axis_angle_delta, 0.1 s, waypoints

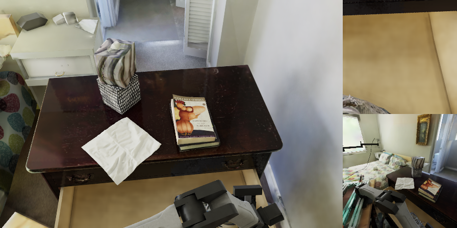R 429 -321 -192, 71 34 -61, 43 -90 0, 31. Camera -102 -276 860, 62 26 -74, 39 -92 0

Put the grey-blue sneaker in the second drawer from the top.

position: 1.0 -0.2 -0.1; rotation: -0.87 -0.45 0.19 1.7; gripper: 0.0
